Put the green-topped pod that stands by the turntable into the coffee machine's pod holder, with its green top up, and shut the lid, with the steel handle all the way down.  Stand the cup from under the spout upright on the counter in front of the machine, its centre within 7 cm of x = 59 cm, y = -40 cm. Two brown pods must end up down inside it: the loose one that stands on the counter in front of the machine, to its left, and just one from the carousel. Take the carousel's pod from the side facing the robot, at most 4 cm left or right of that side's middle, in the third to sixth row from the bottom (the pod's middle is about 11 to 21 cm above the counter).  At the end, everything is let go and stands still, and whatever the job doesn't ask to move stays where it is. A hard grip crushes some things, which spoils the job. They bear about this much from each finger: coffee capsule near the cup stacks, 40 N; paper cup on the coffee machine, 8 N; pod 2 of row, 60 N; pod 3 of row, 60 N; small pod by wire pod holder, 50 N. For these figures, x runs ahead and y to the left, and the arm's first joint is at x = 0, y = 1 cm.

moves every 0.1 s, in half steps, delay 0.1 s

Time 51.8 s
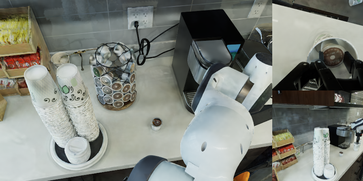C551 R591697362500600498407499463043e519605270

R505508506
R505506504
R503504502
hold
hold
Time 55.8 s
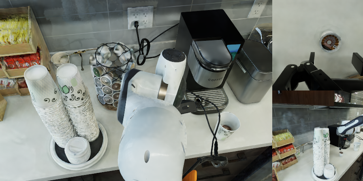C551 R521697373496600506404498474069e500592259

R500496477501504496500
R500496477501504496500
R500496477499504494500
R499494479
R497494485
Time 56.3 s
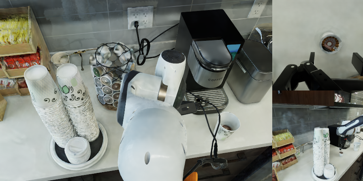C551 R521697372497600506403499475069e500591258

R496498492
hold
hold
R503504502
R502502504
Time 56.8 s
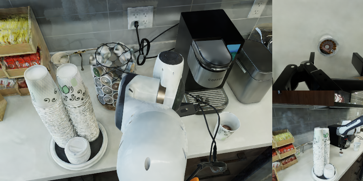C551 R521696370498600506403500476069e500590256

R502502504
R502502504
R502502504
R502502504
R502502504
R502502504
R502520507
R501540511
R502558514
R500570513
R499568512
R495562509
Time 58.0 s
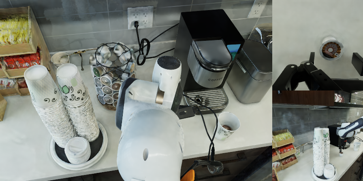C551 R522705372500600506403502476069e499593260

R494550508
R494542505
R493526502502500507500
R493514502502500507500
R493504499502500507500
